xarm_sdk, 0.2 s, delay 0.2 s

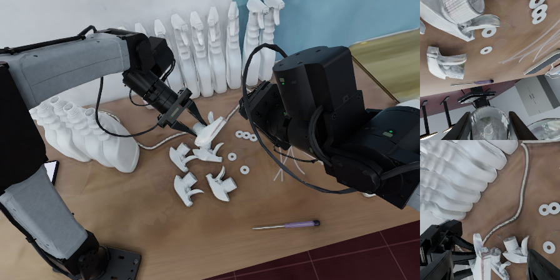R 317 -9 217, 66 47 -58, -13 -69 -71, 57. L 316 117 130, -20 -70 -69, 77 -54 33, 30. Camera 42 -1 552, 50 17 -85, 18 -98 -9
right.set_servo_cartesian([317.2, -8.8, 217.4, -129.4, -23.5, -36.6])
right.set_gripper_position(495)
left.set_servo_cartesian([316.4, 117.0, 129.8, 154.2, 40.4, 37.5])
left.set_gripper_position(257)

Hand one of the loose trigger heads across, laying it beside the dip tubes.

right.set_servo_cartesian([325.3, 23.5, 198.0, -126.5, -20.3, -40.3])
right.set_gripper_position(486)
left.set_servo_cartesian([329.0, 79.5, 148.8, 183.2, 63.9, 80.0])
left.set_gripper_position(152)
